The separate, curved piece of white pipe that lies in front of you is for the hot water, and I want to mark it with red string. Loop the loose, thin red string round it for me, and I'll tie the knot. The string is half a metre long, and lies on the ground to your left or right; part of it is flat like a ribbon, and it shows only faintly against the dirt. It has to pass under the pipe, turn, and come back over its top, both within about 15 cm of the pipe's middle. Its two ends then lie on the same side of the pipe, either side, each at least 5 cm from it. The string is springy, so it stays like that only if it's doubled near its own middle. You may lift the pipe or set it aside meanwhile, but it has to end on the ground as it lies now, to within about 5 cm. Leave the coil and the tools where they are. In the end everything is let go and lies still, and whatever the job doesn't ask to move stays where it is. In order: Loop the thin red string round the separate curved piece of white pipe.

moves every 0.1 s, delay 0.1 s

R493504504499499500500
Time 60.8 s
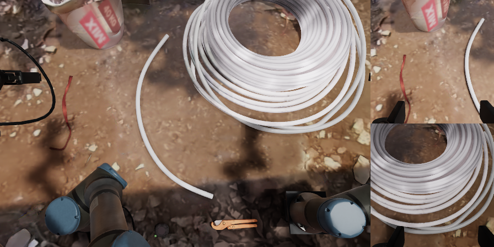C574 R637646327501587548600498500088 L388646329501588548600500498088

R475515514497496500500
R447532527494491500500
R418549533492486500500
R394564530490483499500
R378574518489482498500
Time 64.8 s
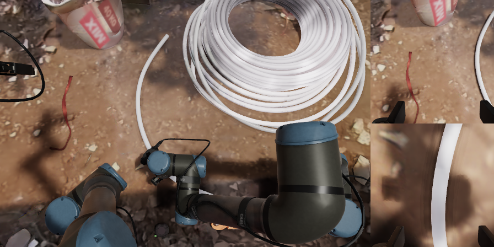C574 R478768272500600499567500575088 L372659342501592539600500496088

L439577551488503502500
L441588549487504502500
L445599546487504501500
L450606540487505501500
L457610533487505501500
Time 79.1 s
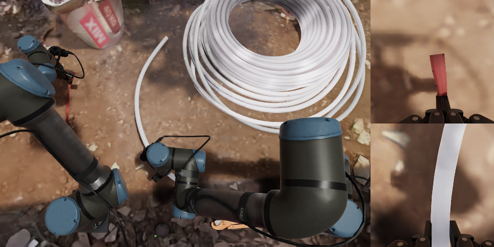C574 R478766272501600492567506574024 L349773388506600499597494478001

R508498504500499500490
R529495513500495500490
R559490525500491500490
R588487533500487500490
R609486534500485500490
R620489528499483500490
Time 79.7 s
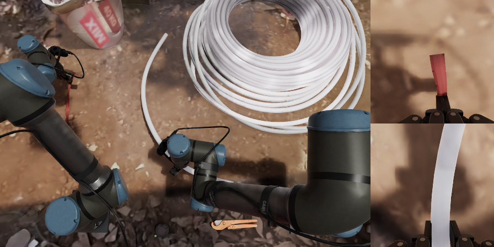C574 R506762282502600492556506583024 L349773388506600499597494478001

R621492519499483500490
R611496509498485500490
R590499502499488500490
R558501499499492500490
R526501499500496500490
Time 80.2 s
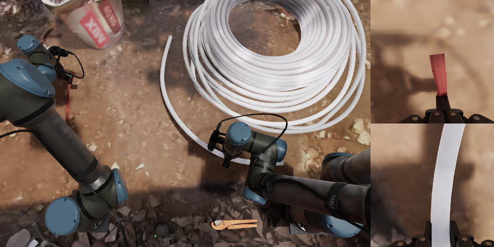C574 R551760287504600491537507593024 L349773388506600499597494478001

R507500500
hold
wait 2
L505495499500501499499
L509490498501502499499
L521478495503506498499
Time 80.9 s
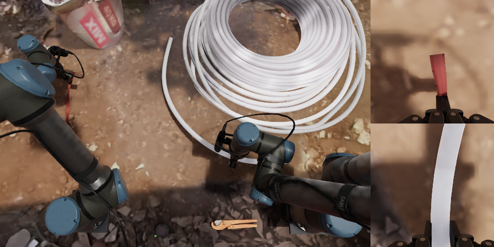C574 R553760287504600491536507593024 L350771388507600499597493477001

L529469493504508497499
L537459492505510496499
L540456491505511495499
L542455491506512495499
L542454491506512495499
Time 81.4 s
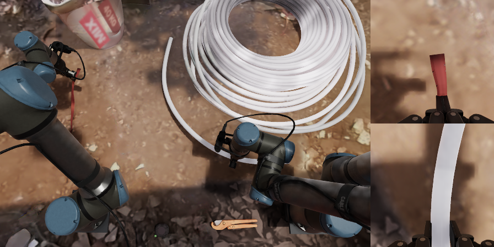C574 R553760287504600491536507593024 L366754385513599505592490462001

L542454491506511495499
L542454490506511495499
L542455490506511495499
L542455490506512495499
L542454491506512495499
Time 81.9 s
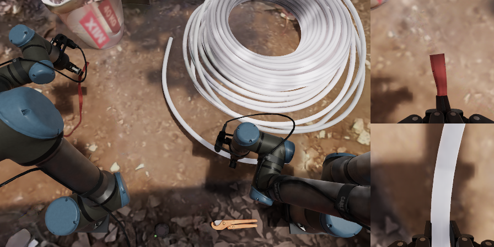C574 R553760287504599491536507593024 L384733381522597512583488446001

L542454490506512495499
L542454490506511495499
L542455490506511495499
L542455491506511496499
L542455490505512496499
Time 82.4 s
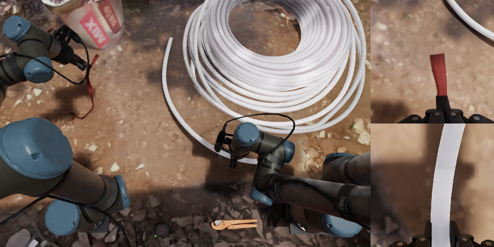C574 R553760287504599491536507593024 L403712377532593516571488431001

L542454491505512496499
L542453491506512495499
L542454491506511495499
L542453490506511495499
L542454490506512495499
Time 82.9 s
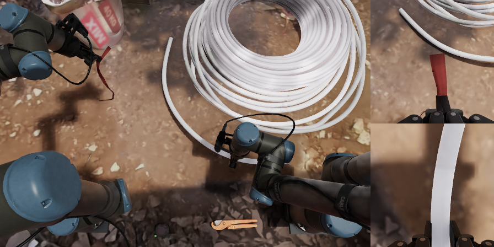C574 R553760287504599491536507593024 L421691373541589518557490418001

L542454491506512495499
L541454491506512495499
L541453491506511495499
L542454490506511495499
L542454490506511495499
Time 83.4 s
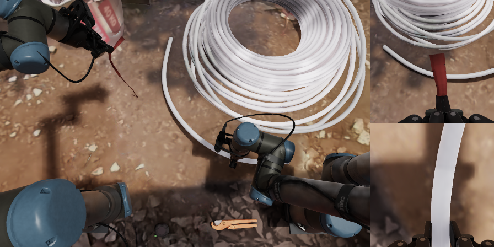C574 R553760287504599491536507593024 L440670369551584518541495409001

L539457491505511496499
L536460492505510496499
L527472494504508497499
L519480496503505498499
L508492498
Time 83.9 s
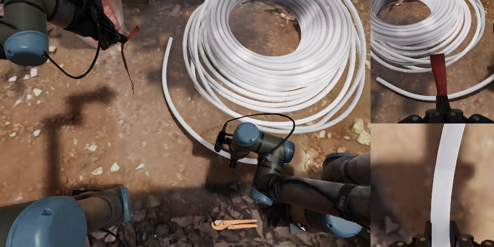C574 R553760287504599491536507593024 L454655366558580516528500404001

L504496499
hold
hold
hold
R505500502 L506503499
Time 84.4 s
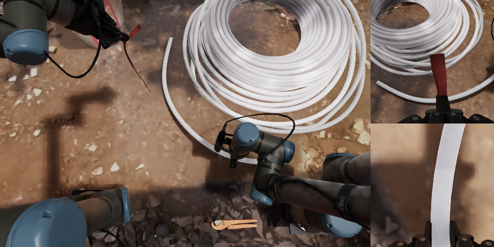C574 R553760287504599491536507593024 L455653365558580516527500404001

R510499504499499500490 L511505498
R513499506 L515507497
R513498506499498500490 L515507496500500499499
R513499505 L515507496
R513498505500497500490 L515506496
